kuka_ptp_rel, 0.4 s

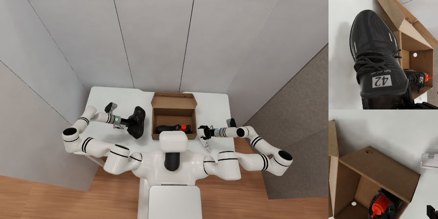R joints 10 53 56 110 -81 40 76, 280 -206 168, 25 54 -80, -81 -33 -48, 61. L joints -21 -56 -44 -69 -151 63 202, 302 231 196, 13 -75 -65, 9 -64 76, 5. Camera -172 40 1329, 47 1 -88, 5 -100 2

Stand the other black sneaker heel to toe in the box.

R: PTP_REL {A1 -11.98, A2 0.80, A3 1.87, A4 1.37, A5 -1.98, A6 -5.97, A7 -23.63}
R: GRIP(62.0)
L: PTP_REL {A1 -7.56, A2 3.03, A3 -2.12, A4 1.53, A5 3.43, A6 5.94, A7 5.83}
L: GRIP(0.0)
